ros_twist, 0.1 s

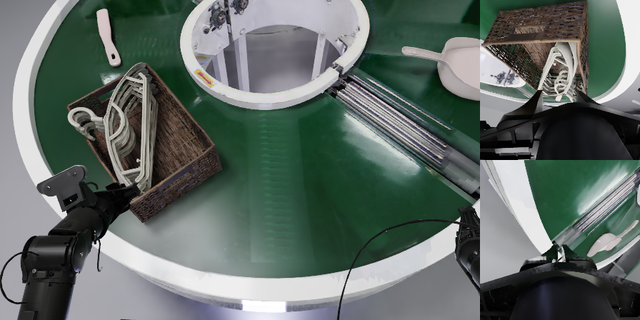R 203 -366 189, 62 -19 -76, 78 27 56, 5. L 270 307 262, 73 17 -66, -39 90 -20, 42. Camera 3 10 879, 48 7 -87, 1 -100 -7

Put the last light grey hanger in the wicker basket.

right_twist: {linear: {x: 0.000, y: 0.000, z: 0.000}, angular: {x: 0.00, y: 0.00, z: 0.00}}
right_gripper: {position: 0.006}
left_twist: {linear: {x: -0.028, y: -0.012, z: 0.001}, angular: {x: -0.11, y: -0.10, z: 0.00}}
left_gripper: {position: 0.043}
